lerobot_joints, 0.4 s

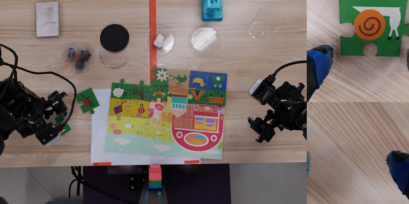R joints 27 71 -67 86 47 23 -27, 226 -266 77, 21 23 -95, 76 -64 1, 66. L joints -39 -47 77 49 74 -26 -57, 207 276 12, -22 -16 -96, -56 83 -1, 63. Camera 160 3 848, 11 0 -99, -2 -100 0
{"right_j1.pos": 26.5, "right_j2.pos": 71.0, "right_j3.pos": -67.3, "right_j4.pos": 85.9, "right_j5.pos": 46.9, "right_j6.pos": 23.4, "right_j7.pos": -27.1, "right_grip.pos": 70, "left_j1.pos": -38.5, "left_j2.pos": -46.9, "left_j3.pos": 77.2, "left_j4.pos": 48.5, "left_j5.pos": 73.6, "left_j6.pos": -26.0, "left_j7.pos": -56.8, "left_grip.pos": 67}

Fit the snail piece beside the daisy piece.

{"right_j1.pos": 26.5, "right_j2.pos": 71.0, "right_j3.pos": -67.3, "right_j4.pos": 85.9, "right_j5.pos": 46.9, "right_j6.pos": 23.4, "right_j7.pos": -27.1, "right_grip.pos": 70, "left_j1.pos": -38.3, "left_j2.pos": -47.0, "left_j3.pos": 77.1, "left_j4.pos": 48.6, "left_j5.pos": 73.6, "left_j6.pos": -25.7, "left_j7.pos": -56.1, "left_grip.pos": 53}
